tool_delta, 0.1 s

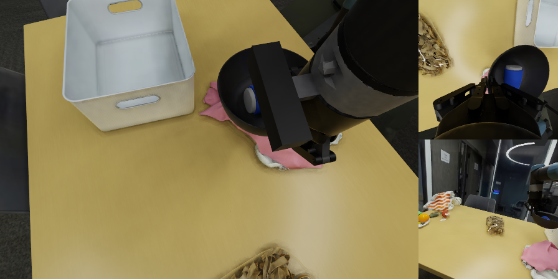R 115 299 166, -4 98 21, -21 -21 95, 7. Camera 552, 0 89 45, 100 0 0

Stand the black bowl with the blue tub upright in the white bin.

R539557492500501500493
